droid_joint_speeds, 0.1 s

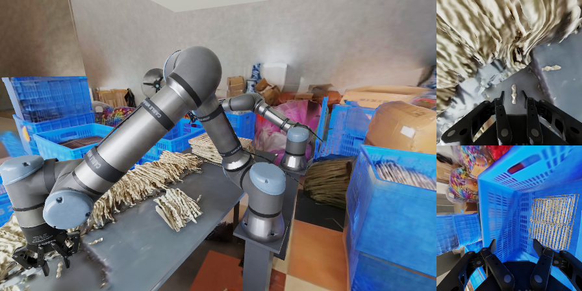R joints -95 -154 -39 -37 95 85, 1000 -511 139, 66 2 -76, -75 -2 -66, 87. L joints -32 -121 -99 -50 90 88, 442 762 18, 0 0 -100, -50 -86 0, 44. Camera -142 892 524, 47 -82 -33, -87 -50 1

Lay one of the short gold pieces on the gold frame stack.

[-0.10, 0.16, 0.26, -0.57, -0.05, 0.01, 0.00, -0.01, -0.01, 0.02, -0.01, 0.01, -0.01, 0.55]
